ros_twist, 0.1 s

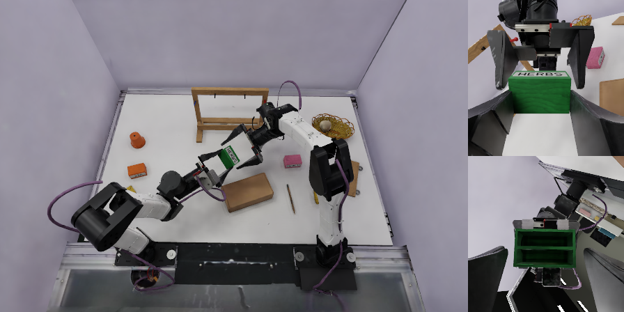R 303 12 194, -31 81 -49, -68 -55 -48, 88. L 278 40 200, 53 -83 17, -69 -54 -48, 64. Camera -149 10 974, 50 0 -87, 1 -100 1

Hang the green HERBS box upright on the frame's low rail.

right_twist: {linear: {x: 0.000, y: 0.000, z: 0.000}, angular: {x: 0.00, y: 0.00, z: 0.00}}
right_gripper: {position: 0.050}
left_twist: {linear: {x: 0.000, y: 0.000, z: 0.000}, angular: {x: 0.00, y: 0.00, z: 0.00}}
left_gripper: {position: 0.050}
